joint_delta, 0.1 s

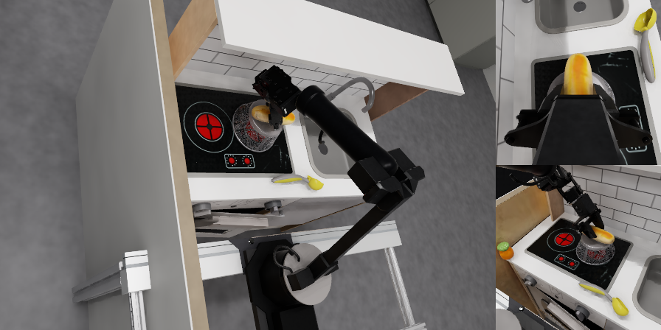R joints 13 19 12 -38 72 128, 336 -22 87, 1 -60 -80, -99 12 -10, 35. Camera 1 500 697, 28 -55 -79, -19 -84 52

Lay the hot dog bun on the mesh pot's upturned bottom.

R500506501492496502521
